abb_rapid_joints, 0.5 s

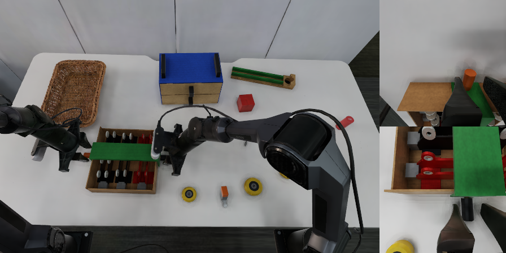R joints 45 124 -69 40 24 -79, 266 57 33, 1 46 -89, 100 -3 -1, 41. L joints 15 110 -48 -24 37 -54, 278 325 36, -1 -24 -97, 100 -2 -1, 39. Camera 0 10 733, 47 -4 -88, -2 -100 3
T_ROB_R: MoveAbsJ [44.9,123.6,-69.0,40.4,24.3,-78.7], vmax, fine, tool0;
T_ROB_R: g_MoveTo 40.8;
T_ROB_L: MoveAbsJ [14.8,110.3,-47.6,-24.1,37.0,-53.7], vmax, fine, tool0;
T_ROB_L: g_MoveTo 39.5;

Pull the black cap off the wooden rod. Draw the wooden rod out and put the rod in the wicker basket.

T_ROB_R: MoveAbsJ [45.6,125.8,-70.1,42.1,23.0,-79.8], vmax, fine, tool0;
T_ROB_R: g_MoveTo 40.1;
T_ROB_L: MoveAbsJ [13.8,112.7,-46.3,-26.1,33.2,-51.5], vmax, fine, tool0;
T_ROB_L: g_MoveTo 38.5;
